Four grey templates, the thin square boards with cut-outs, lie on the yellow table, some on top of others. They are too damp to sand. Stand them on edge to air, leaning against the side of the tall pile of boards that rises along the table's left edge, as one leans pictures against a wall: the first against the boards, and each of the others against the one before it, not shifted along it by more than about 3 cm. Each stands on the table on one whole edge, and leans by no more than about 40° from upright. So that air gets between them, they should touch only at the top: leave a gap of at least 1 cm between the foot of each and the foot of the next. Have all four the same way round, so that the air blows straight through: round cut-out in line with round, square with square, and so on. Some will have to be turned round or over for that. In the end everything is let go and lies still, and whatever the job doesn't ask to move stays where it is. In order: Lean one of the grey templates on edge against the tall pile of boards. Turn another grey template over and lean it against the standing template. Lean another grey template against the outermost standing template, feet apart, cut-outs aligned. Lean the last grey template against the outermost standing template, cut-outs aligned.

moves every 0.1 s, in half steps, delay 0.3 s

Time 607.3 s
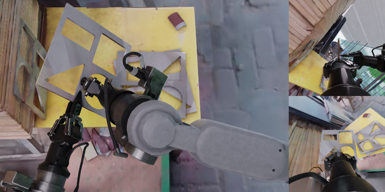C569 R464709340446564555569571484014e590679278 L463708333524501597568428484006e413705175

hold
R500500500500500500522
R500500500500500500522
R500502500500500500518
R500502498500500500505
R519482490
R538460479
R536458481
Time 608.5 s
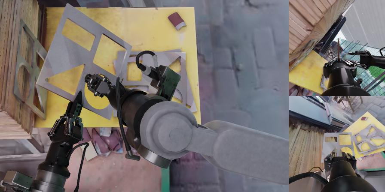C569 R470701337446564555568571484034e596675276 L463708333523501597572433483006e413705175

R542456475e532486475 L502506500518500576495
R534462479 L504502500515502561495
R530468482498496500500 L504504500516502570495
R529470484494494499500 L502504500520500594495
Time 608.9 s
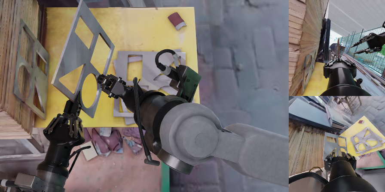C569 R478692333446564555568571484034e602671272 L462708333523500597595479477006e405703178

R520478498494496501500 L502504500524502600495
R506492502492494501500 L504498498524502598495
R501502506488492501500 L502502500524502600495
R503502512488492501500 L506500501524502600495
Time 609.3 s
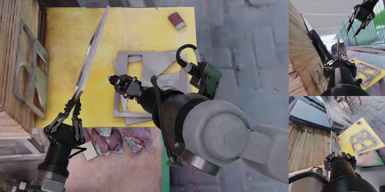C569 R484686330445565553569571484034e608667269 L462708333523501597592532478006e398701183

R493516517490494501500 L504500500526502601495
R480528520492496501500e471532514 L504502498524504598495e465478537
R462544517494498499500e456546518 L502504500521502588495e478486524
R456552518 L498502502518500574495
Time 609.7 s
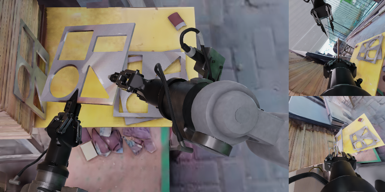C569 R484686331441568544569571484034e608667269 L462708333523501597534594491006e386696193

R457552514 L500502502515500563495
R475532508 L500502500509500535495e507506491
R481528506 L502500500508502525495e520514474
R477528508 L492504501507498531495
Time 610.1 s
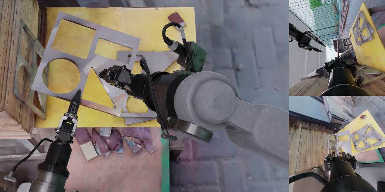C569 R477693335440569542569570483034e601673272 L462708333524501597473596506006e380692199

R476532504e476526502 L492502501507498531495
R482524504e480522500 L498500500506500525495e518512479
R486520503 L500500500504500520495e529518468
R488516503 L494500501505498514495
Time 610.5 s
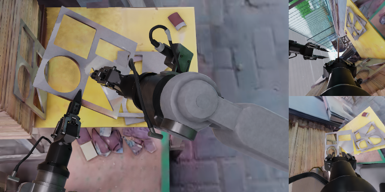C569 R472698337440569541569570483034e597676274 L463708333524501597451587511006e381693197

R488516501 L496498502505500512495
R490514503 L498502502503500512495e520510482
R490514503 L498502502503500512495e524514476
R490514501 L494502499503498510495
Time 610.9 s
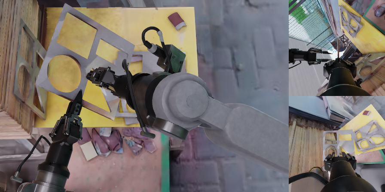C569 R470701338440569541569570483034e594679275 L463708333525501597440578515006e384695194

R492514499 L494502499503498510495
R494508499
R496506498 Le509504493
R498504498 Le509504493
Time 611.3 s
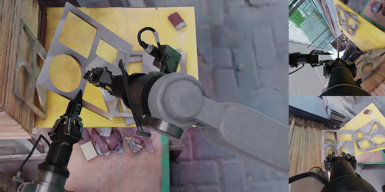C569 R468703338440569541569570483034e593679275 L463708333524501597433573516006e386696191

R498504498
R498504498
R498504498
R498504498
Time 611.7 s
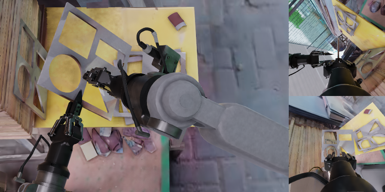C569 R468704338440569541569570483034e592680275 L463708333524501597432572516006e387696191

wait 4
R492510503
R486518505
R486520505
R492510503
R494508503
R492508503
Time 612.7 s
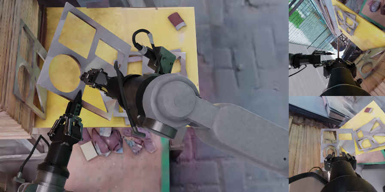C569 R466706339441569541569570482034e591681276 L463708333524501597432571516006e387696191

R492510503
R490508503
R492508503
R492508503
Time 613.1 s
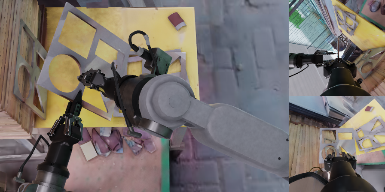C569 R464708339441569541569570482034e589682276 L463708333524501597432571516006e387696191

R496504504500498502465
R498502502500498502465
R502500500500500500478
R502498502500502500487
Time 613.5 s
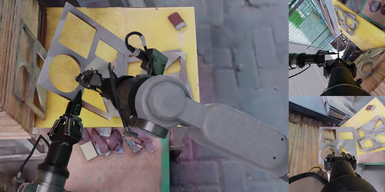C569 R462710340440569541569570482028e588682276 L463708333524501597432571516006e387696191

R502498502500500500487
R502498502500500500487
hold
hold
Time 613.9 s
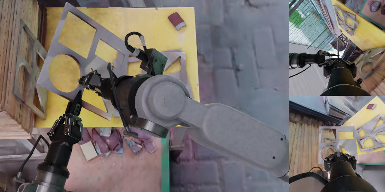C569 R462710340440569540569570482014e588683276 L462708333524501597432571516006e387696191

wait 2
R502496502 L500500500500500500535
R504496502 L500500500500500500535
R502496502 L500500500500500500528
R502496502 L500500500500500500510e509504493
R500496502 L492500471e503488466
L485502443
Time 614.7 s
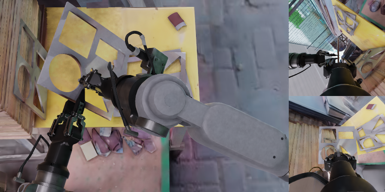C569 R462710340440569540569570482014e588683276 L462708333524501597432571516034e387696190

L488504447
L490502447
L485498437e506460430
R479518506503494514490 L489504441e518466425
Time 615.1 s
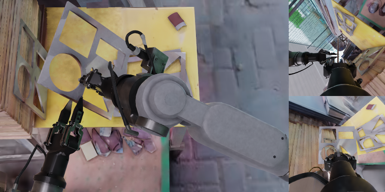C569 R462710340440569540569570482014e588683276 L461708326524500597432572516040e387693184

R459538515504486528490 L488506455
R481544510499492516490 L494502477
R481544512499494516490 L498500482e523492466
R459540515502488528490 L498498480e530492456
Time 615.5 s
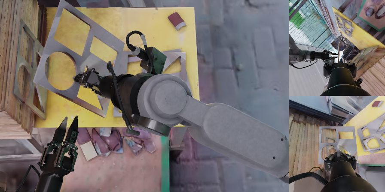C569 R458710341433563539563576487014e588684275 L458708315524500597432571517040e388686173

R477544510499494516490 L495502484
R477544512499492516490 L497502484
R455538514503486530490 L498498480e521488468
R477546512498494518490e475528486 L499500484e529492466
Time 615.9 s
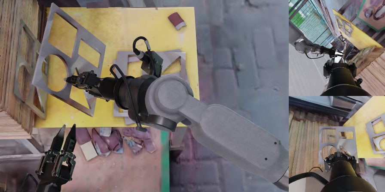C569 R452719343421552534552585491014e588689270 L458708311524501597432571517040e391684166

R479550512497494516490e470524494 L495502484
R458538517502488526490 L496500480
R475544512499492516490 L497500484
R477544508497496508490 L499500486e527492470
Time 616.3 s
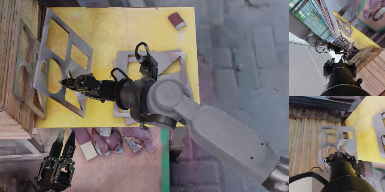C569 R445725345412538528538592495014e584694268 L457708308524501597432571516040e394682161

R467528509501496510490 L499498484e535492467
R464530503501496510490e466498523 L495502484
R482522502e488488523 L499502492
R484516503 L499500494
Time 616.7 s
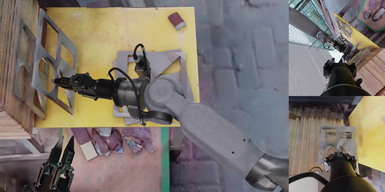C569 R439731348406526523527596498014e577697269 L457708305524500597432571517040e396680157

R478510498 L499498492e524494480
R478510496 L499500490e528494476
R482508497 L497500494
R486508499e493488517 L498500496
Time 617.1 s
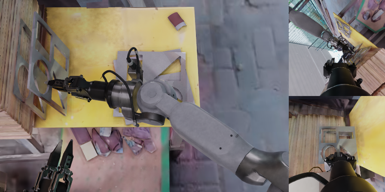C569 R434735348405523522524597499014e572696273 L457708303524501597432571517040e399678154

R484506497e494484522 L501500494
R486506499 L501500494e517496487
R486506499 L501500494e521496486
R488504497 L498500496
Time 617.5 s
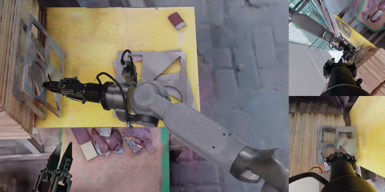C569 R431737348405523522523597499014e570696274 L457708301524501597432571516040e402677151

R494502498
R496500498e499494508
R496498498e499494508
hold
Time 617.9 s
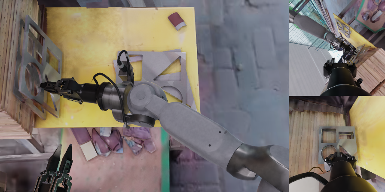C569 R429738348405523522524597498014e569695276 L456708300524501597432571516040e404677150

hold
hold
R500504500
R500508500
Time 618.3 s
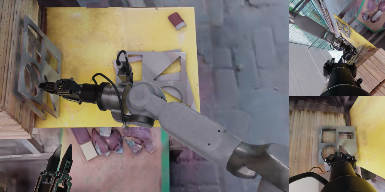C569 R429738348405523522524597499014e569694277 L456708300524501597432571516040e404677150

R500510500
R496510496
R496510496e497490512
R496510496e499488512
R498508500
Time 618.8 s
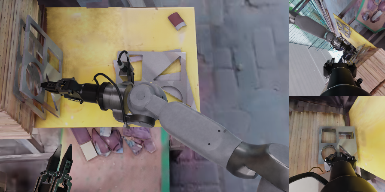C569 R429739349405523522523597499014e568694277 L457708300524501597432571516040e404677150

R500508500
R498510498
R496510498
R496512496
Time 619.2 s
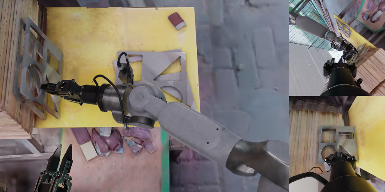C569 R429741348405523522524597499014e568693278 L457708300524501597432571516040e404677150

R499514494e495494508
R500500500
R500500500500500500490
hold
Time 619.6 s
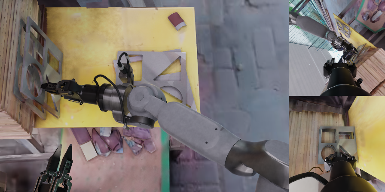C569 R429741349405522522522597499014e568693278 L457708300524501597432571516040e404677150

hold
hold
hold
hold
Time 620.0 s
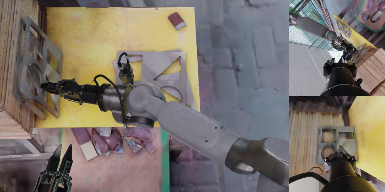C569 R429741349405522522522598499014e568692279 L457708300524501597432571516040e404677150

R500502498500500500522
R500502500500500500522
R500500500500500500518
R500502500500500500505
R512498497
R526496496
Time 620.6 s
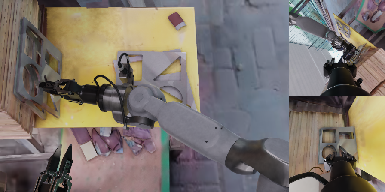C569 R429741349405522523522598499032e568692279 L457708300524501597432571516040e404677150

R546494498
R554490497
R560492499509490493500
R560494499519478486500
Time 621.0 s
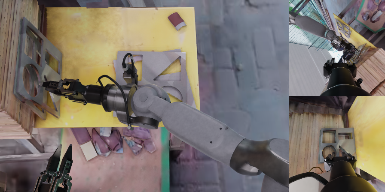C569 R433741349405522523522597499034e571691279 L457708300524501597432571516040e404677150

R561494511524476482500
R565502515524478480500
R565506513524476480500
R565506513524476482500e517438534
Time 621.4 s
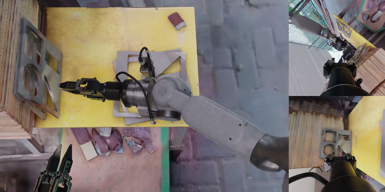C569 R445740348405526515528595510034e579685280 L457708300524501597432571516040e404677150

R565506517524478482500e515434535
R569510518524478480500
R567508516524478480500
R567506516524478480500
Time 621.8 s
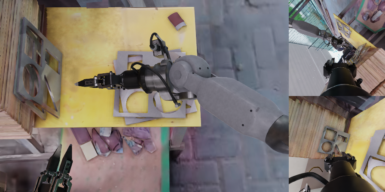C569 R457740350407537503536587533034e583675285 L457708300524501597432571516040e404677150

R565506515524476480500e504442524
R565508517524476482500e500442524
R567510518524478480500
R565514515524478480500
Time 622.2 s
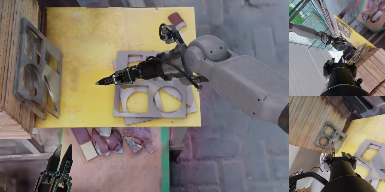C569 R470742352413549495539574554034e586665290 L457708300524501597432571516040e404677150

R563512513524476482500
R565514515522478482500
R565516517524478482500
R565516515524478482500
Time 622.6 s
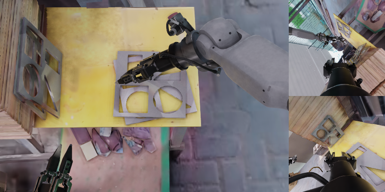C569 R483744354422562490537558573034e586655293 L457708300524501597432571516040e404677150

R565516513524478482500
R563514515524478482500
R561514513524476482500
R559514511524476482500
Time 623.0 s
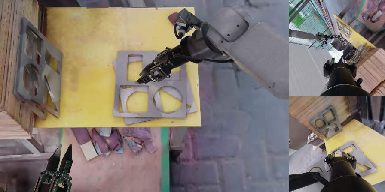C569 R496748356433574489529539587034e586649295 L457708300524501597432571516040e404677150

R555522509522478482500
R547526508519480484500
R530518505513486489500
R516520503511488491500
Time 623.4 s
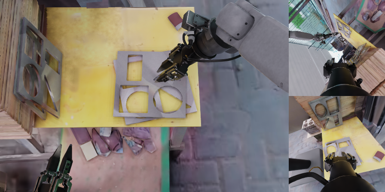C569 R509751359445583492516520597034e587644295 L457708300524501597432571516040e404677150

R510526503513488491500
R504526500511488493500e498510500
R500520498508490495500
R498516500506494495500
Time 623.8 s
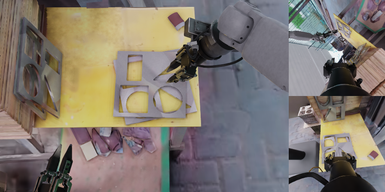C569 R516756361454589496507508599034e588642295 L457708300524501597432571516040e404677150

R496514500
R494514498
R498514500
R500514502
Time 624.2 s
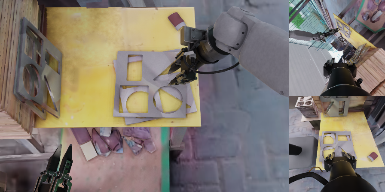C569 R516760361458591498501502600034e587644295 L457708300524501597432571516040e404677150

R498512502
R498506500
hold
hold
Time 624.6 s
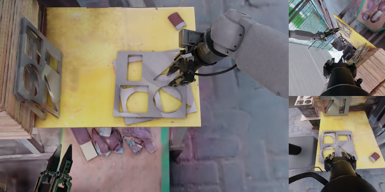C569 R516762360458591498501502600034e586645295 L457708300524501597432571516040e404677150

hold
R498504498500502500500
R499506492500504500500
R499506492
R498506496
R498506500
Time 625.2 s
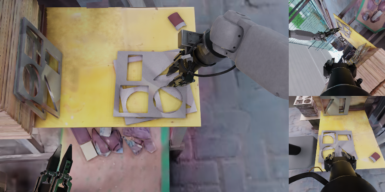C569 R516763360458591499502502600034e586645295 L457708300524501597432571516040e404677150

R500506500
R498506502
R498506502
R498506502
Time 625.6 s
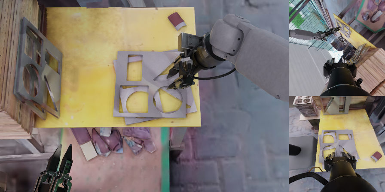C569 R516765359458591499502502600034e586646295 L457708300524501597432571516040e404677150

R498508500
R498510500
R500500500
R500500500
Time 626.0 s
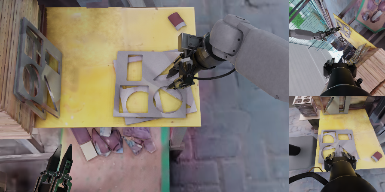C569 R516765360458591499502502600034e586646295 L457708300524501597432571516040e404677150

hold
hold
R500500500500500500466
R500500500500500500466
R500500500500500500478
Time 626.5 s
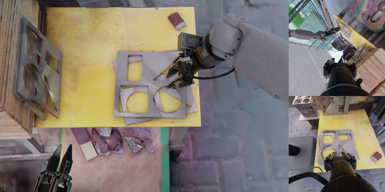C569 R516765360458591499503502600034e586646295 L457708300524501597432571516040e404677150

R500500500500500500487
R500500500500500500487
R500500500500500500487
hold
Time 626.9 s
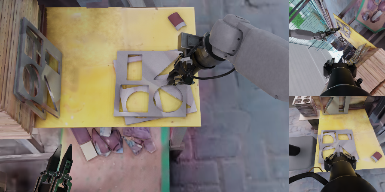C569 R516765360458591499503502600013e586646295 L457708300524501597432571516040e404677150

hold
R496472498500502502490
R494444498498504502490
R480438498493510507490
R466450495489516513490
R461466487485522517490
R457472488482526519490
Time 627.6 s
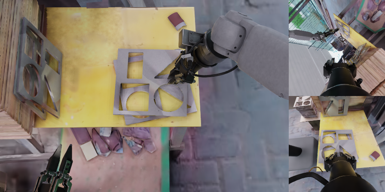C569 R515759359457590499505504600014e588644294 L457708300524501597432571516040e404677150

R453474488482526519490
R453474488482526519490e517528483
R453472488482526519490e517528483
R451472486482526521490
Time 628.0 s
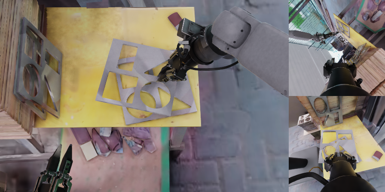C569 R507752357447585497521517596014e591644293 L457708300524501597432571516040e404677150

R449468486482526521490
R449470486480526518490
R447468486480526518490
R447468486482526519490
